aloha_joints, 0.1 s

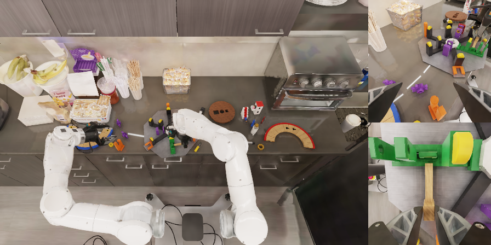R joints -154 99 126 -64 75 30 55, 471 35 35, 0 -1 -100, 99 13 0, 13. L joints 121 11 -110 -71 -68 7 -66, 468 422 174, 50 -61 -62, -78 -62 -1, 77. Camera -111 26 1234, 51 1 -86, 1 -100 -1
[2.120, 0.192, -1.917, -1.240, -1.190, 0.124, -1.159, 0.99, -2.695, 1.729, 2.196, -1.111, 1.307, 0.519, 0.962, 0.17]

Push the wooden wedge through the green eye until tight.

[2.120, 0.192, -1.917, -1.240, -1.190, 0.124, -1.159, 1.00, -2.697, 1.738, 2.198, -1.104, 1.309, 0.535, 0.965, 0.00]
